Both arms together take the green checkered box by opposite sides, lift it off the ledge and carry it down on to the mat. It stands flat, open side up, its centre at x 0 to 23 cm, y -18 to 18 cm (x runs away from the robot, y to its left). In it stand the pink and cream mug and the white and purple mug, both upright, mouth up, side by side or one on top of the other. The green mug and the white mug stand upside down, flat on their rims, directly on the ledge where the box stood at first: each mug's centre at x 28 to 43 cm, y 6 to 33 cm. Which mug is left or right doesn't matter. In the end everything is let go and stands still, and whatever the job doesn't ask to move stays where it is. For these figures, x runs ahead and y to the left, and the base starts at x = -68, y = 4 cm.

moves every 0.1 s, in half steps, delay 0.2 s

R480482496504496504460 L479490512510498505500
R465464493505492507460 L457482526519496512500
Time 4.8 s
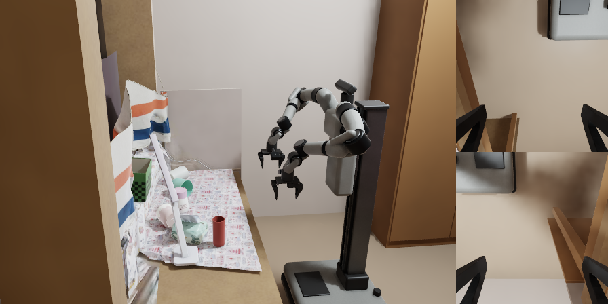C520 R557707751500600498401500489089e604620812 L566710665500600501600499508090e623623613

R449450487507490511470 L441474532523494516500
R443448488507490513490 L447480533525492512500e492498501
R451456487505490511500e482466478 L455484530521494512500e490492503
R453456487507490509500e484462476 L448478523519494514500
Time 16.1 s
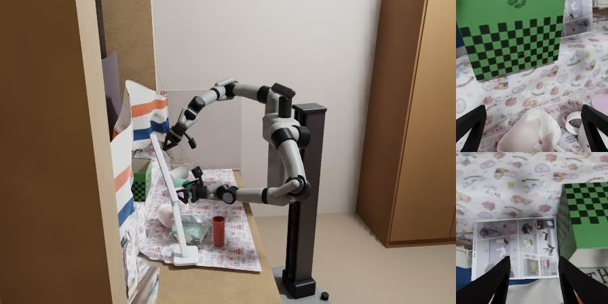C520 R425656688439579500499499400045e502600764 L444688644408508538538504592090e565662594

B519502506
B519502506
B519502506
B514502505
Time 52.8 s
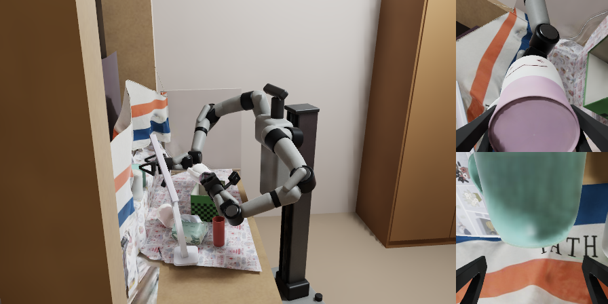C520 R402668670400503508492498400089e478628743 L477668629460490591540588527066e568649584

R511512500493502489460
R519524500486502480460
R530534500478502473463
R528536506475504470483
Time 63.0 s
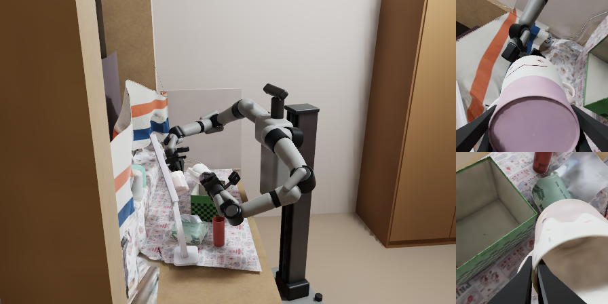C520 R447684669542573445430487429004e486643767 L477668629460490591540588527066e568649584

R518470521523478530497e504434506
R520468520523476531497
R526466518521476531497
R534476517522476529497
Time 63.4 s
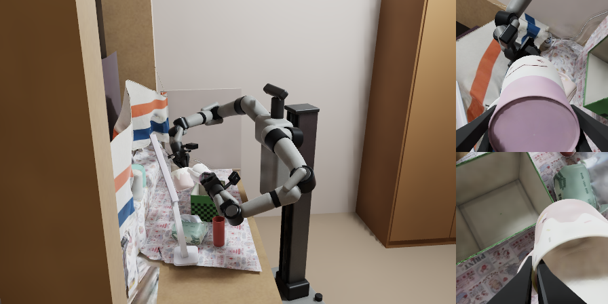C520 R452679673534587464445487418004e486633768 L477668629460490591540588527066e568649584

R538484518522476527497
R546488514522474527497e513444498
R551492512522474527497e515438495
R550490507520474528497
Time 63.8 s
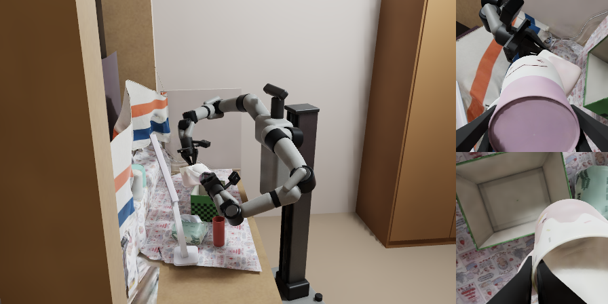C520 R461676676522596482463491408004e488625769 L477668629460490591540588527066e568649584

R550488503519474530497
R550516507519476524497
R549534505518478521497e503470480
R524552498510486514497e498476476
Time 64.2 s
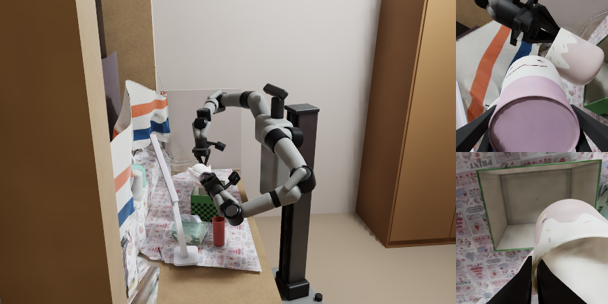C520 R473676677507600499481500402004e489617767 L477668629460490591540588527066e568649584

R500554489501490509497
R482534491499496508497
R495546490501486503497e489500477
R494560481499476502497e482506468
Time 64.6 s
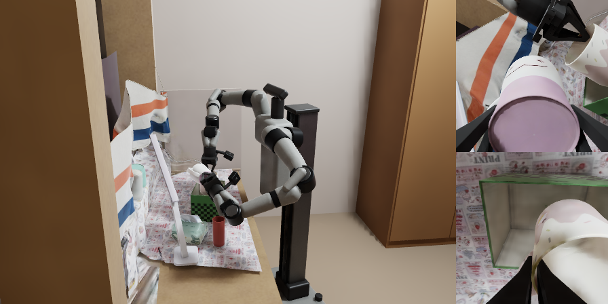C520 R478686678499600505489505401004e489615764 L477668629460490591540588527066e568649584

R488542485499482504497
R487536478499476504497
R490556473499466502497
R493546478499476502497
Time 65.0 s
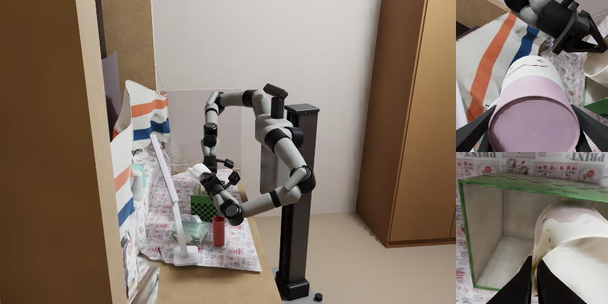C520 R478695676499600505502505400004e486617760 L477668629460490591540588527066e568649584

R502540484500482500497
R496542482499478502497e484520473
R492548487499484502497e486522474
R500548494500492500497
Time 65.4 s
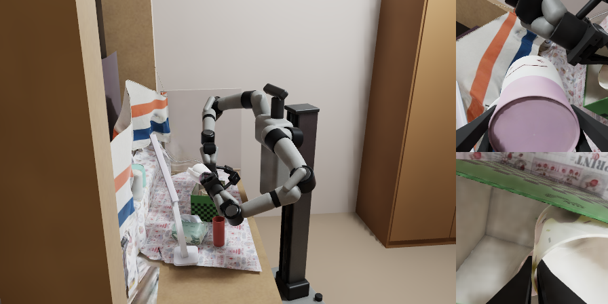C520 R477704672497600505518505402004e483622756 L477668629460490591540588527066e568649584

R498526495
R497510497
R495500496499498502516
R493500495499498502516
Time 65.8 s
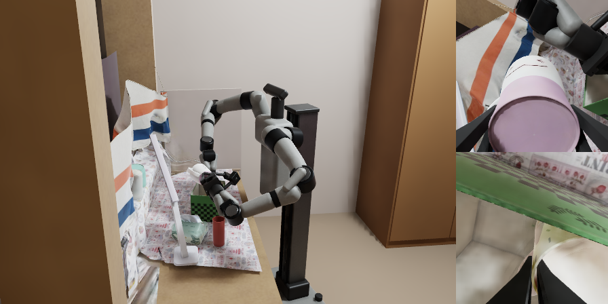C520 R478711671498600504523505403004e481626753 L477668629460490591540588527066e568649584

R493472495501498503513
R494444498
R494412498
R493398502
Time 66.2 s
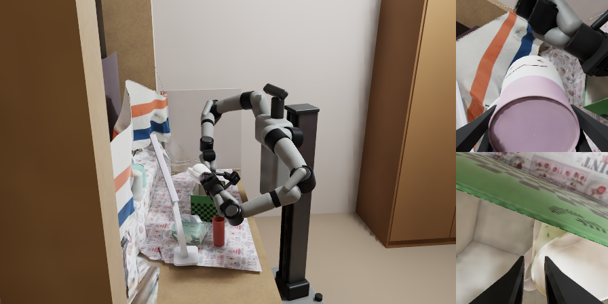C520 R478709671498600505524505403019e482624754 L477668629460490591540588527066e568649584

R492414506
R494432504
R496466505
R499486504
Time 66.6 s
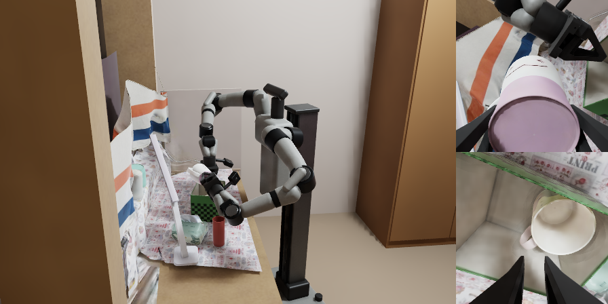C520 R477692670497600504524505403019e484616755 L477668629460490591540588527066e568649584

R499496504
R501498504
R501498504
R501498503
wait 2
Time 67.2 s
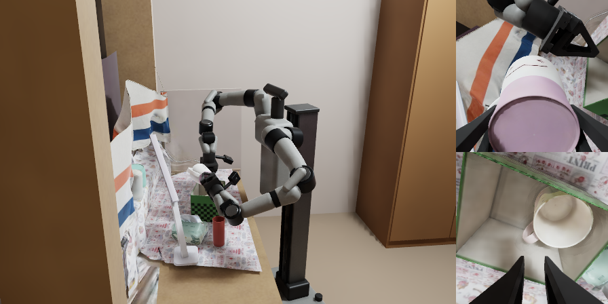C520 R477690671497600505524505403019e484614756 L477668629460490591540588527066e568649584

hold
hold
R490482492494506492514 L502498505495502509490
R480464484490510481514 L507496511490504517490
R463452478487516476508 L512494519485508524490
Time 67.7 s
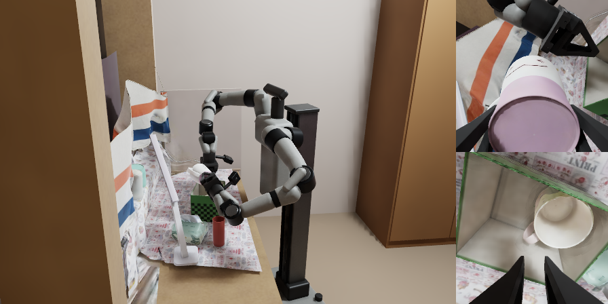C520 R478689671498600504524505403021e484614756 L477668629460491591539588526066e568649585

R461450478487520472500 L517496525484510528490
R478470486492512480500 L512498519491508518490
R479470482490510480500e496492488 L510496519493504519490
R480458474487512472500e492494482 L513498524488502528490
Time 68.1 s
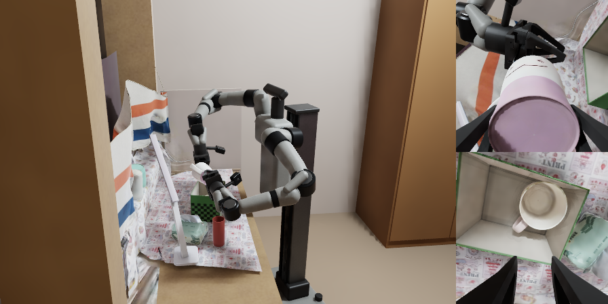C520 R471678667513599495513493401032e484614756 L479667631465495594525596514066e569654585

R473468480491512484500 L510498519493500521490
R476462479489510483500 L508504520500494519490
R480456474487512472500 L505506523497488527490
R464446470484518469500 L505504527503482533490
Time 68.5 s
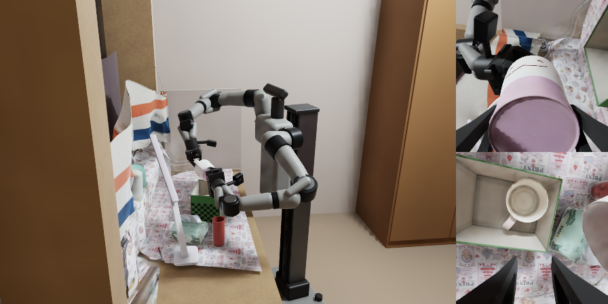C520 R467672664528595486504485401032e483613754 L481666634467497594511599507066e572661588

R473458475486516467500e490502480 L504510525507478528490
R487478483490510480500e496494482 L501508515507486515490e524560545
R486482485493510483500 L500502513508486513490
R490472481488510479500 L496498511508482518490
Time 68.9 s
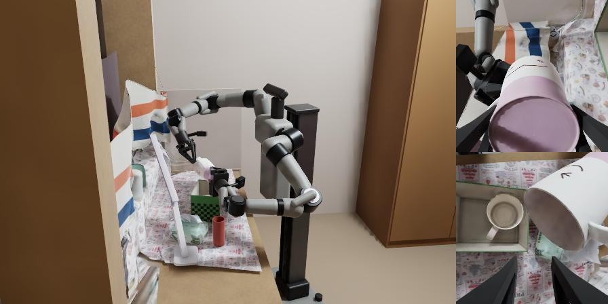C520 R462662659544586473489475404032e481615751 L482667639458489590491599508066e577677597

R484476486490510480500 L500502513511484517490
R487486489490510480500 L499506508508486513490
R491490488490510480500e496504492 L498498506505486515490
R491490490492510480500e498498493 L498496506506486513490e497550567
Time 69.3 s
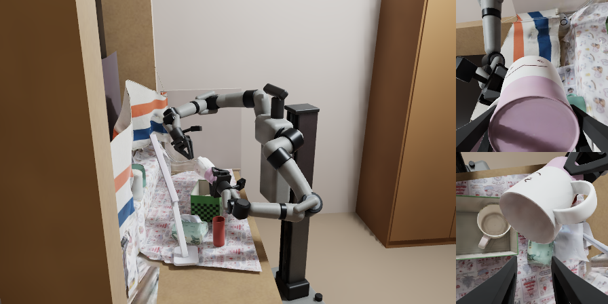C520 R459657657552577464480470407032e480615750 L481668641451481585481597511066e580687606

R494496494495508485500 L499502504506490508490e496542558
R497490490490510481500 L500502506505490510490
R497492490486514474500 L501500509506488513490
R493500495490512480500 L502498507505490510490
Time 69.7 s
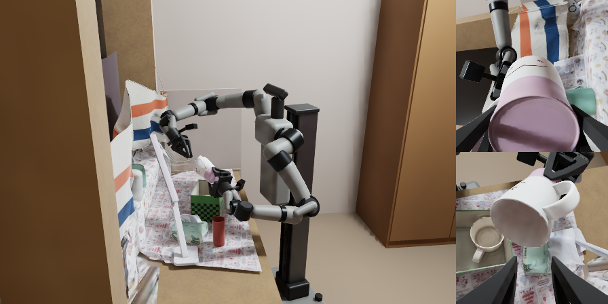C520 R458654655560568457471468410032e480617750 L481668642446474580472595512066e580695617

R489506502491514478500 L502502507504490508490e492528559
R492498499487516472500 L502500507504490512490e486530569
R492502499489516473500 L501498509504490512490
R493508502491514478500 L502502505505490510490
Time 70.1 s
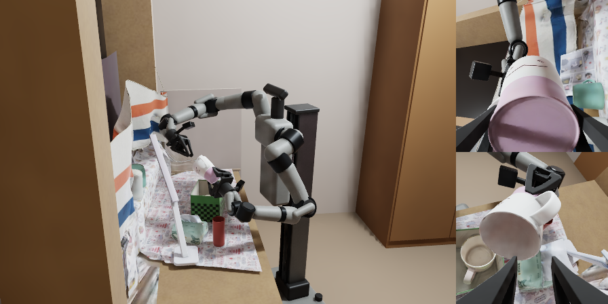C520 R459652654566553447459466415032e480620751 L481668643443468576465593512066e579700627

R496504501496508488500 L503500503502494505490
R498504499
Le494504511
R501504498 Le494504511
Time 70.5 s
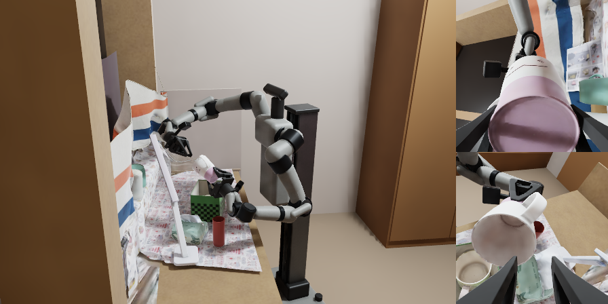C520 R457652654568542440450467420032e480623753 L481669645441464572460591513066e578703636

R501504498 L502496501
hold
hold
R512514483503502497500
